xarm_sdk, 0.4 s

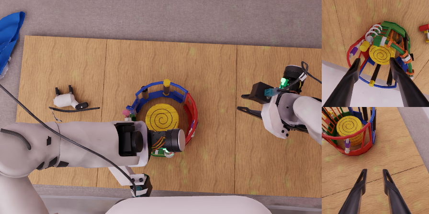R 305 -143 168, 27 70 -66, 93 -37 -1, 22. L 221 36 171, 6 -32 -94, -1 95 -32, 41. Camera 141 26 1058, 18 0 -98, -3 -100 0
right.set_servo_cartesian([305.3, -143.2, 168.3, -179.5, -48.5, 68.0])
right.set_gripper_position(444)
left.set_servo_cartesian([220.9, 35.8, 171.4, -161.1, 3.1, -178.3])
left.set_gripper_position(830)

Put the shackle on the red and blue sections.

right.set_servo_cartesian([305.3, -143.2, 168.2, -179.5, -48.5, 68.1])
right.set_gripper_position(433)
left.set_servo_cartesian([220.0, 56.3, 171.7, -158.0, -3.4, -163.0])
left.set_gripper_position(850)
